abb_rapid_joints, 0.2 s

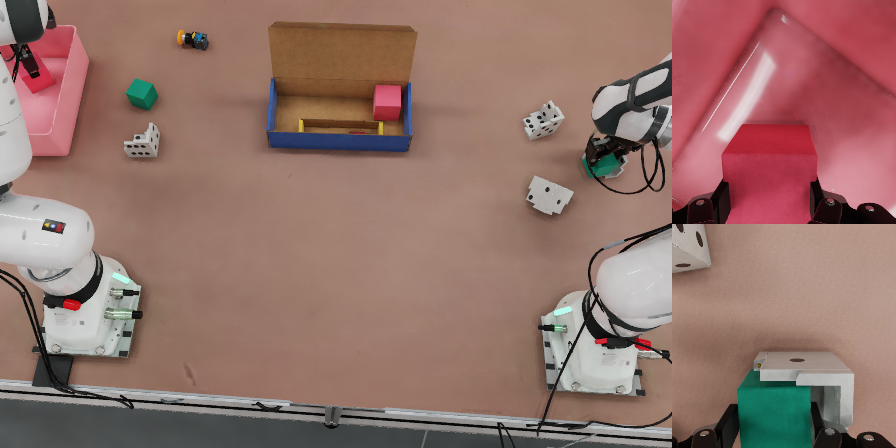R joints 14 4 -23 -157 7 160 -31, 388 -592 52, 0 0 -100, 28 -96 0, 55. L joints -7 33 31 -114 -12 139 82, 534 800 62, -9 9 -99, -77 -64 1, 56. Camera -302 3 1166, 39 1 -92, 7 -100 2
T_ROB_R: MoveAbsJ [14.3,4.4,-22.8,-157.0,6.9,160.1,-30.6], vmax, fine, tool0;
T_ROB_R: g_MoveTo 55.4;
T_ROB_L: MoveAbsJ [-6.7,32.5,31.3,-113.8,-12.2,138.7,81.8], vmax, fine, tool0;
T_ROB_L: g_MoveTo 56.4;

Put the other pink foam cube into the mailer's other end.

T_ROB_R: MoveAbsJ [14.2,4.6,-22.8,-156.8,7.4,160.2,-31.3], vmax, fine, tool0;
T_ROB_R: g_MoveTo 65.7;
T_ROB_L: MoveAbsJ [-7.1,32.8,31.5,-113.8,-11.9,139.0,81.3], vmax, fine, tool0;
T_ROB_L: g_MoveTo 16.2;
